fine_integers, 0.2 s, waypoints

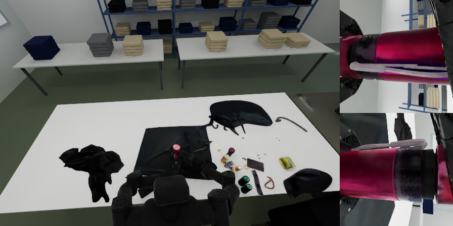R 494 -53 75, 43 88 -21, 90 -44 0, 68. L 502 -75 233, 97 -10 22, 10 100 0, 64. Camera -72 -8 1350, 65 -2 -76, -6 -100 -2
49446,-5287,7533,-17175,-10763,-13937,6755,50206,-7487,23317,684,13507,-825,6420

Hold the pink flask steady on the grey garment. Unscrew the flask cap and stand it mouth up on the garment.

49446,-5287,7534,-17180,-10744,-13936,4331,50234,-7479,24100,651,13478,-843,4311
